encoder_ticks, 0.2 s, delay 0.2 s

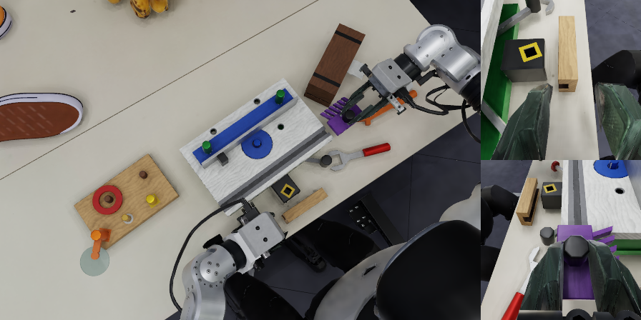R joints -40 -78 39 19 55 -12 86, 249 -180 108, -1 87 -49, 100 1 0, 18. L joints -18 61 -22 -38 -32 32 -53, 173 34 64, -4 -83 -56, -100 4 0, 33. Camera 164 128 771, 20 -15 -97, -59 -81 1
1591,1161,2487,2265,2673,1908,3027,18,1840,2743,1797,1610,1683,2416,1446,33

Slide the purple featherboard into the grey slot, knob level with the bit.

1578,1184,2492,2281,2659,1909,3026,0,1841,2743,1797,1610,1684,2416,1446,32
